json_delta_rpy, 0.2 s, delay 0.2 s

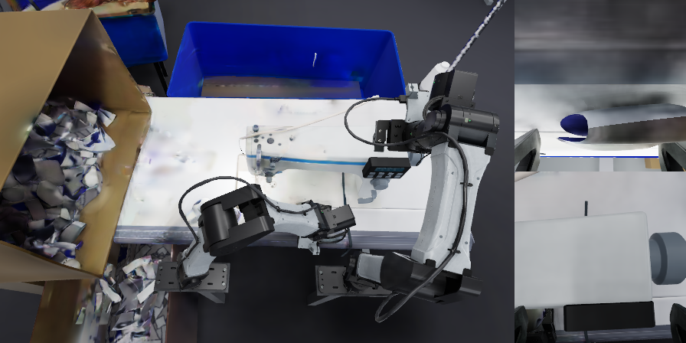R 274 -279 321, 50 -2 -86, -3 -100 1, 98. L 207 -106 15, 59 -1 -81, 1 100 -1, 84. Camera -124 38 889, 47 1 -88, 3 -100 0

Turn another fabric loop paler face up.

{"left": {"position": {"x": -0.1, "y": 0.6, "z": -0.5}, "rotation": {"roll": -0.1, "pitch": 0.1, "yaw": 0.2}, "grip": 0.80}}
